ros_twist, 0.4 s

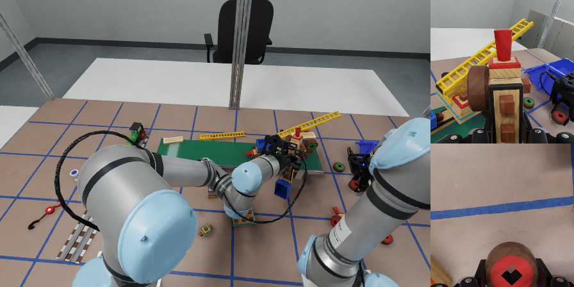R 460 -547 41, 0 0 -100, 99 -11 0, 52. L 431 -198 266, 66 -63 -40, -61 -77 22, 32. Camera -110 57 897, 67 3 -74, 6 -100 1

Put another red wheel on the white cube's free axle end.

right_twist: {linear: {x: 0.000, y: 0.000, z: 0.000}, angular: {x: 0.00, y: 0.00, z: 0.00}}
right_gripper: {position: 0.011}
left_twist: {linear: {x: -0.113, y: -0.016, z: -0.133}, angular: {x: -0.02, y: 0.68, z: 0.41}}
left_gripper: {position: 0.000}
